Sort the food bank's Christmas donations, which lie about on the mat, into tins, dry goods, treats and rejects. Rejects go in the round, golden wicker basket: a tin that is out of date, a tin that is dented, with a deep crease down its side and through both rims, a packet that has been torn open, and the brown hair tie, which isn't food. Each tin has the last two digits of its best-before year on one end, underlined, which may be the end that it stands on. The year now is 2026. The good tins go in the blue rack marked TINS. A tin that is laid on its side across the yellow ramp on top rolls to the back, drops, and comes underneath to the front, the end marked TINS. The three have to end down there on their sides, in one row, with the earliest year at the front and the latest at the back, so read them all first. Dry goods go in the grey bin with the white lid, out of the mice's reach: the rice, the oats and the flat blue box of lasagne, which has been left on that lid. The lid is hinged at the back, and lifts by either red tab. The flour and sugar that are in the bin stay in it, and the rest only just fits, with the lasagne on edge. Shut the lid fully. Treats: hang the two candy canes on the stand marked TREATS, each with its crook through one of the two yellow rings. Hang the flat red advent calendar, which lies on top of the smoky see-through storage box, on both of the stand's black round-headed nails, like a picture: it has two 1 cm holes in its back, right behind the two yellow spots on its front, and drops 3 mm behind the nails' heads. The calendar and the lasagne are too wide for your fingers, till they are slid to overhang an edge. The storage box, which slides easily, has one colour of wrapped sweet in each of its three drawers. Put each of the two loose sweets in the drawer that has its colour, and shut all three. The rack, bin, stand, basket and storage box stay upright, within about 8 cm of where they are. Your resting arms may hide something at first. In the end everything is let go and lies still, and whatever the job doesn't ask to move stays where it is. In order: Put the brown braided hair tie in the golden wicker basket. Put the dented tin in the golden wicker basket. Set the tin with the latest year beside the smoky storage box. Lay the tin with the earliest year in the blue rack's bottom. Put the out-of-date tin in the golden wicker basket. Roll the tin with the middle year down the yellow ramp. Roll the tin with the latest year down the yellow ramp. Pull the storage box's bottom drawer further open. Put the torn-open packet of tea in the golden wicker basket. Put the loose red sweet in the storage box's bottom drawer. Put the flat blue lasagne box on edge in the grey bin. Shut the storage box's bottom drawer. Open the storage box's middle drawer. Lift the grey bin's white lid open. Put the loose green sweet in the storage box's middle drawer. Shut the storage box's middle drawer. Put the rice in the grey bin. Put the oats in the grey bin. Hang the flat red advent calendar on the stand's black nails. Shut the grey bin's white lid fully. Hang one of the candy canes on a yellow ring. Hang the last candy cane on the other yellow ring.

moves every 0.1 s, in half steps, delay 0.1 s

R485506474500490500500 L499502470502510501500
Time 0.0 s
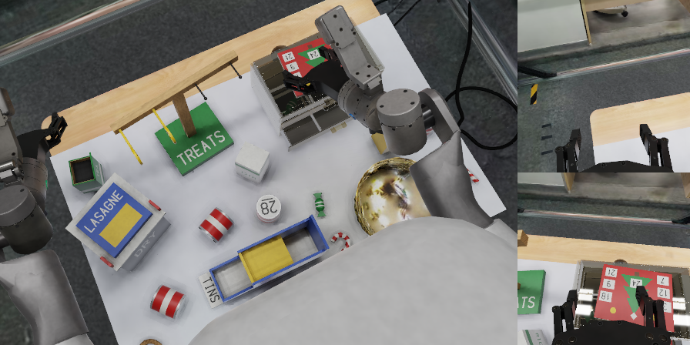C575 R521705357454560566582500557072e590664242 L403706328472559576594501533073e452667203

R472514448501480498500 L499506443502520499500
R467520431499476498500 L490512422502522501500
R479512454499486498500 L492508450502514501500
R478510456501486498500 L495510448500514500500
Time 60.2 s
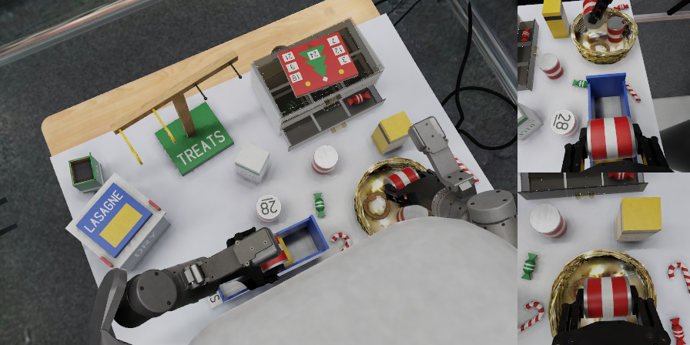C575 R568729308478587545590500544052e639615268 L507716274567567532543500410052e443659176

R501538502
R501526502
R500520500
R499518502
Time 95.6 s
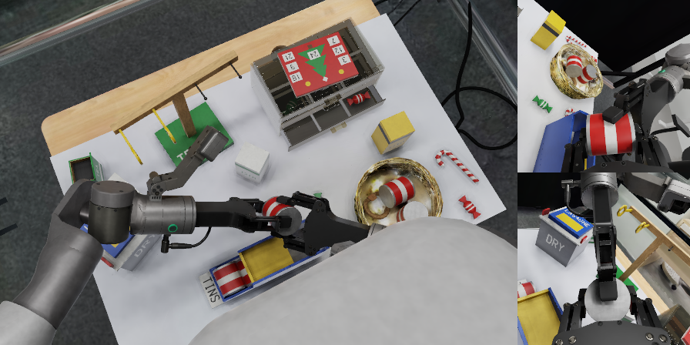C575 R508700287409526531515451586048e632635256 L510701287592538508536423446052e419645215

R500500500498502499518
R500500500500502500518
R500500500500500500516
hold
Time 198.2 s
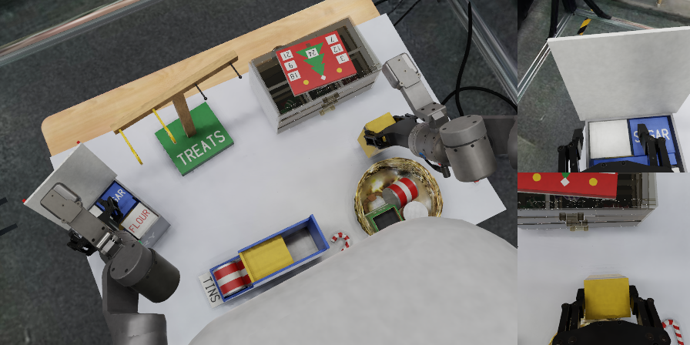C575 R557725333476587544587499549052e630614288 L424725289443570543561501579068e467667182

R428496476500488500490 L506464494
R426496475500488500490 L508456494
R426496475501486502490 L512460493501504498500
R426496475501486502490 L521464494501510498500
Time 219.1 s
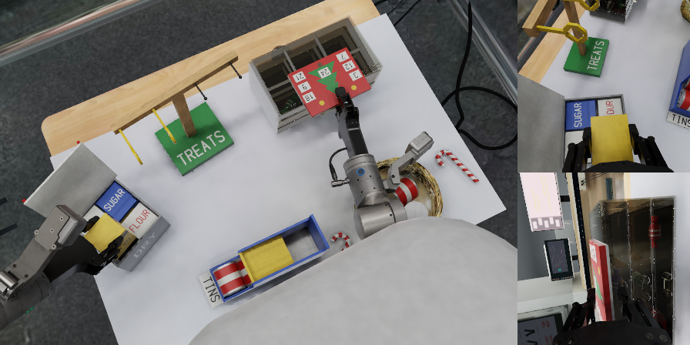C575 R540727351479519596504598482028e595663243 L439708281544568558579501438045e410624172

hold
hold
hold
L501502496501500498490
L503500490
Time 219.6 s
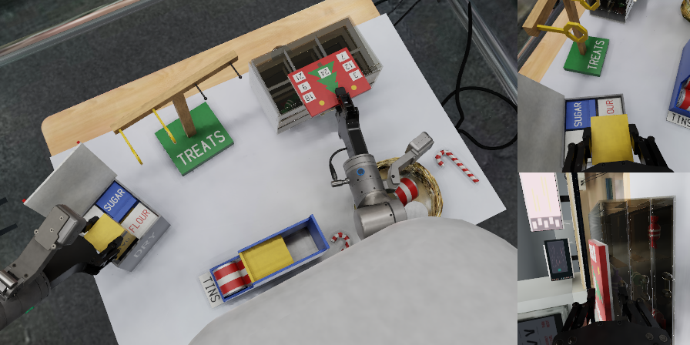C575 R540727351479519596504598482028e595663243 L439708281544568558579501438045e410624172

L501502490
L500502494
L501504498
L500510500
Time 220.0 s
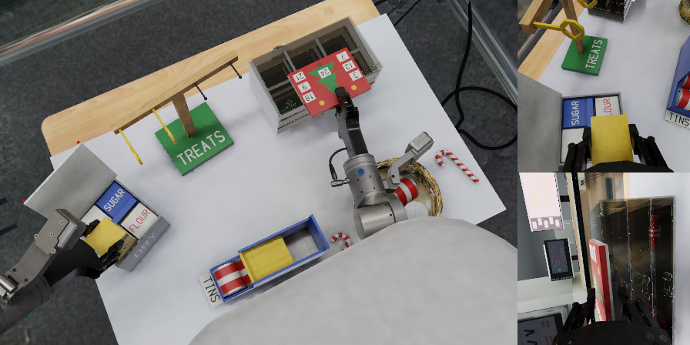C575 R540727351479519596504598482028e595663243 L439709280545568558579500438045e410624171

L500516500
L500516500
L500510500
L500504500
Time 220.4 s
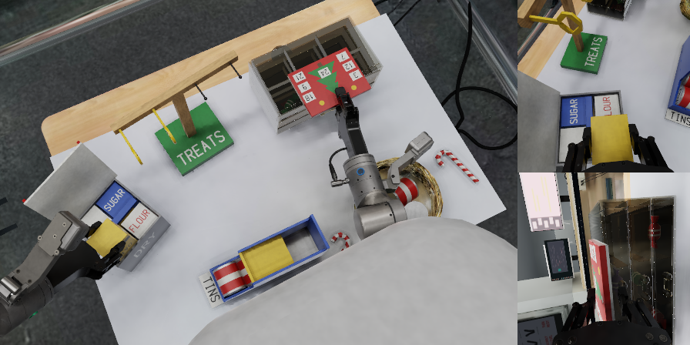C575 R540727352479519596504598482028e595663243 L439711280545568558579500439045e411625172

hold
hold
hold
R500500500500500500494 L499522502501500498504
R499500502500500500494 L499538502
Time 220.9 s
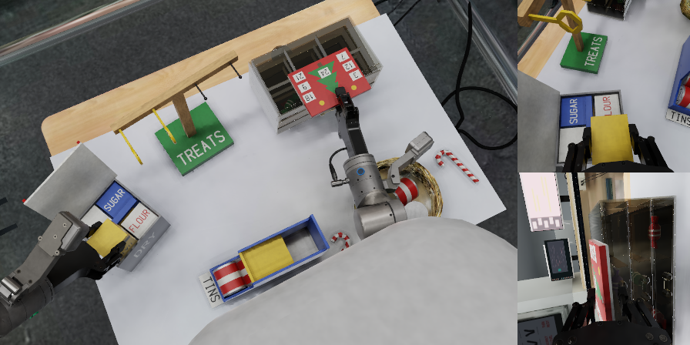C575 R540727352479519596504598482027e595663243 L439712280545568558579501438045e411626172

R499500502500500500488 L500532500
R499500502500500500488 L500524500
R499500502500500500489 L499524502
R499500502500500500492 L500524500
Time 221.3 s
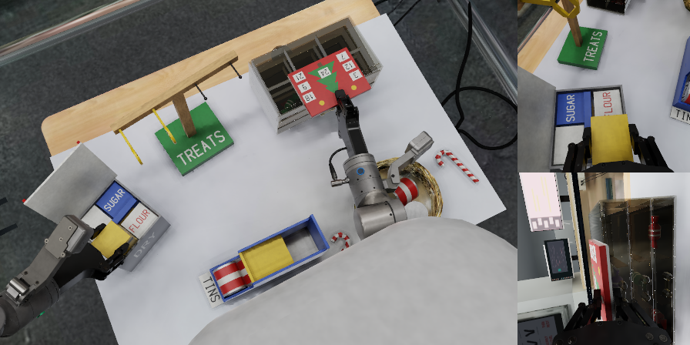C575 R540727352479519596504598482014e595663243 L439718280545568558579500439045e413630173

R499502502500500500493 L499518502
R500502500500500500495 L500510500
R501504498500500500495 L500510500
R501504498500500500504 L500512500
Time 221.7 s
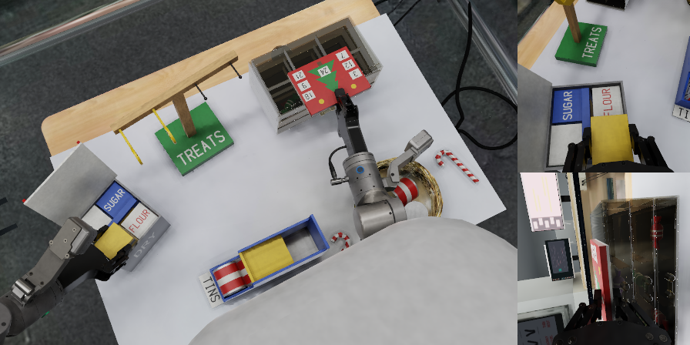C575 R540726352479518596504598482013e595663244 L439722280545568558579500439045e414633174

R501504498 L500516500
R501504498 L499514502
R501504498 L499510502
R501504498
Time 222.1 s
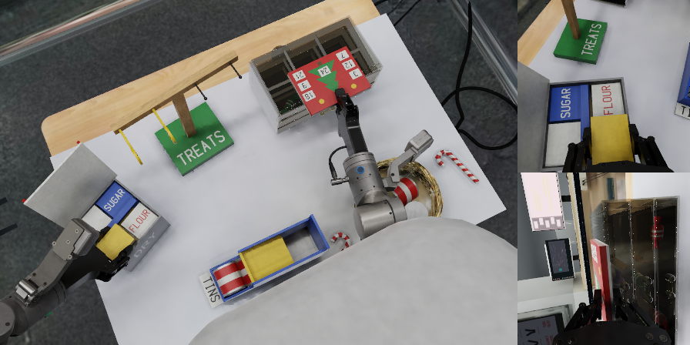C575 R540726352479518596504598483013e595663244 L439725280545568558579500439045e415634174

R501504498
hold
hold
R502482494 L500498500500500500514
R502460492 L500498500500500500510
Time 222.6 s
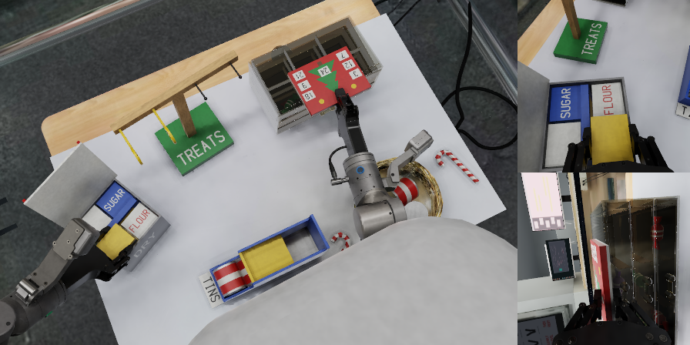C575 R540726352479518596504598482013e596663243 L439725280545568558579500439046e415635175

R506438479503494497500 L500500500500500500507
R507428471506490494504
R504446474506490494504
R488468484509482490500 L497472495
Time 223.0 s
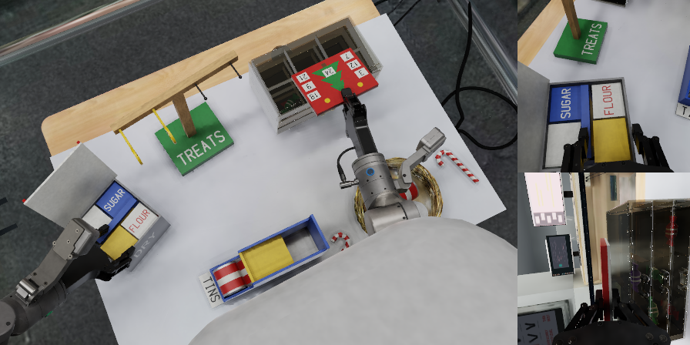C575 R541717348477518595507598483010e604659240 L439725280545568558579500439055e414634174

R478482491513474483500 L495444490
R479486494516472482500 L480432490499498502500
R480486496513474483500 L471432491500496500500
R484486497510480486500 L472444496
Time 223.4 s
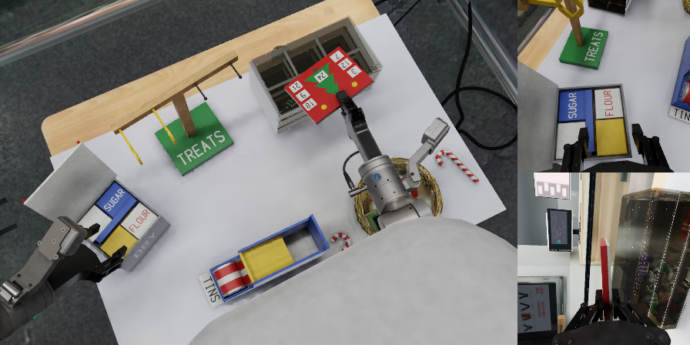C575 R538714346463514592520598493010e610656243 L437714279545567559580499440055e412627172

R482486497510480488500e514492510 L466450502502496501500
R478486495512480489500e511494512 L460448507502492499500
R488488498512482487500 L453444511504492499500
R490490499509488492500 L470464508
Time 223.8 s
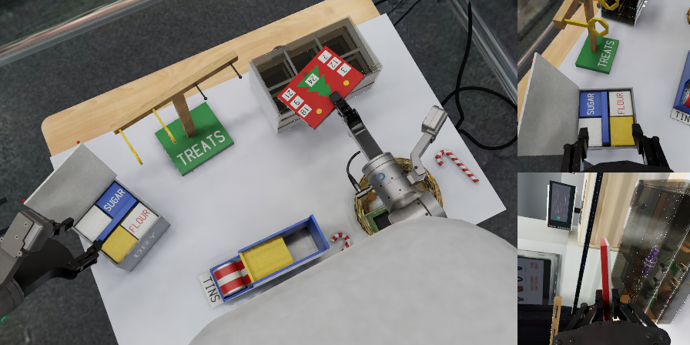C575 R535713345452513587530595502010e613654246 L430703280543566562582499443055e409618170

R487488500509486492500 L466470508502494501500
R482488497510480488500 L454464513502490499500
R484486497510478486500 L437458516504488499500
R488490498507488492500 L459474511504494499500
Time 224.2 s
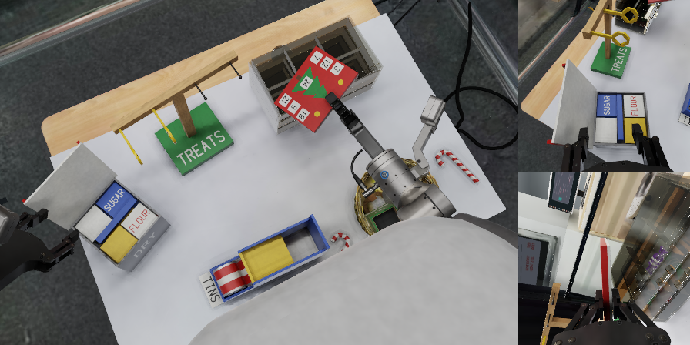C575 R533712344443513582537592511010e616652249 L422696282541564566585500448055e408614170

R486488498509488492500 L452492513504492499500
R478486495511482491500 L438502519505488497500
R482486497512480489500 L428500522505486497500
R488488498507486492500 L451498516504492499500
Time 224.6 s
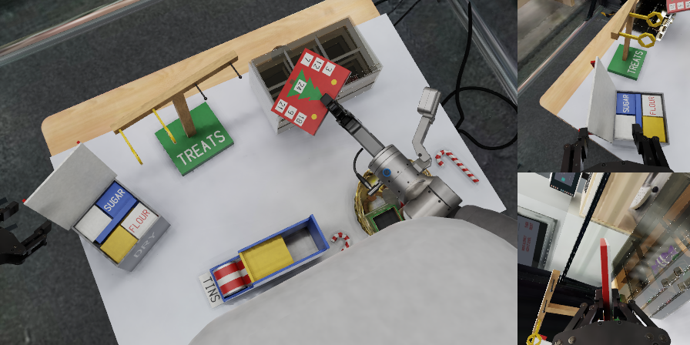C575 R530711343436513576542589520010e618651253 L412694285537561570588500453055e408615170

R490490499506488494500 L462506514502494499500
R486488498507488496500 L465514512502494499500
R486488498507490496500 L465516510502492499500
R490490497506490495500 L473514506502494499500
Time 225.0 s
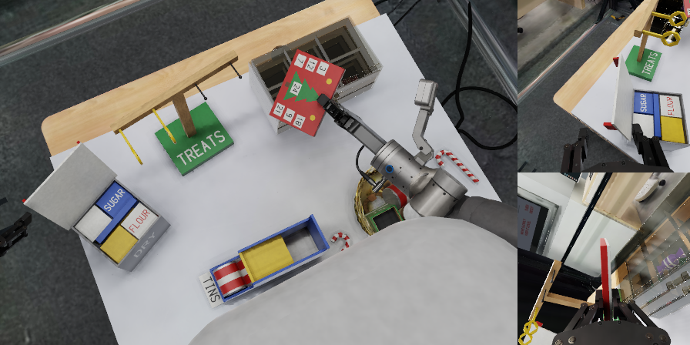C575 R529711343431514571544586526010e620649256 L404695288534559573590500457055e408620172

R492490498503492497500 L480510504
R492490500502494499500 L484508504500496500500
R489490496504494499500 L486508504
R490490497505494497500 L486508504500496500500
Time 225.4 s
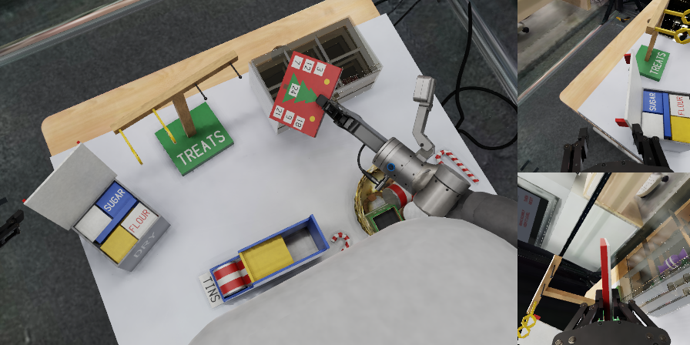C575 R528711343429515569546584529010e620648257 L400697289533558575591500460055e409623174

R492490500505494497500 L484508504
R492490500502494499500 L484508504501498498500
R492490500 L491506501
R494490498e500502494 L496504501
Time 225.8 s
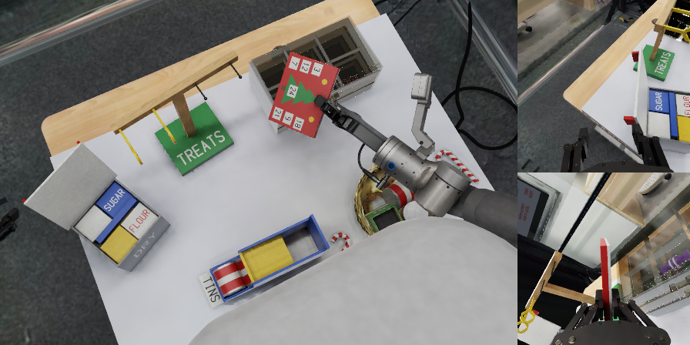C575 R528711343427516567547583532010e621648258 L398698290532557575592500461055e409625175

R494490498e498504493
R496490499
R494492498
R494492498
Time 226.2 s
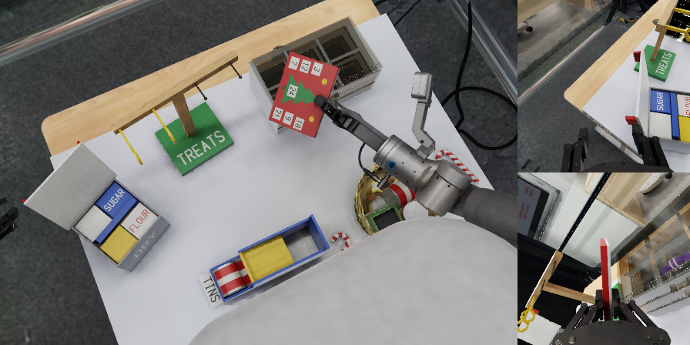C575 R528710343427516566547582532010e621648258 L397699290532557575592500461055e410625175

R494492498
R494492498
R494492498
R496494499
R498496499
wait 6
R490496497507488492490 L505508506500500500460
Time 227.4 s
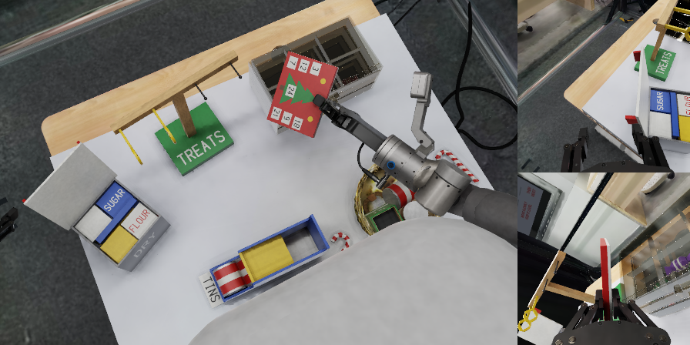C575 R527709342426515566546583533010e621647258 L397699290532557575592500461055e410626175

R481494494512476483491 L509516511500500500460
R480492498515472479491 L512518516500498500460
R480490498515472479491 L510516516502498501476
R478492495513472479491 L510516516502500501490
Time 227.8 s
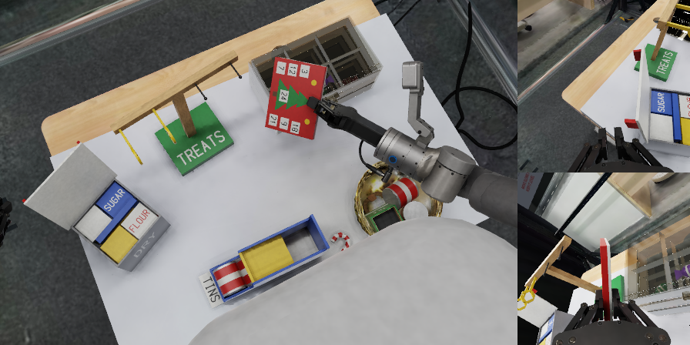C575 R523709341419519555548574547010e623645263 L399702292532557575592500461005e410628177

R478492495513470477491 L510518516
R478492497513470477491 L509516517
R479490500515472479491 L509518517
R480490498515472479491 L517512507
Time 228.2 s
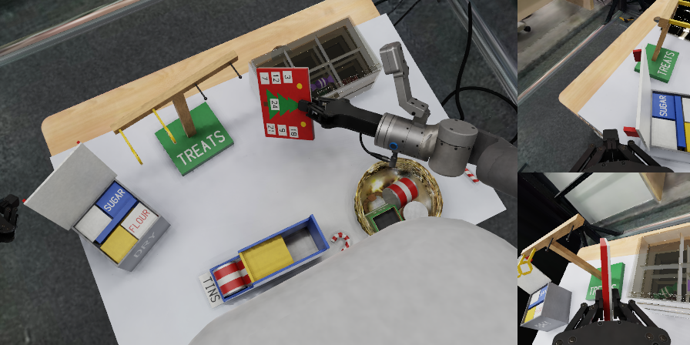C575 R519707339412528539548561563010e624640270 L402706295532557576592500461000e411631178

R480490496515472479491 L523504499
R480488498515472479491 L541488477
R480490498513472479491 L551476463
R487492502508482488491 L538484470
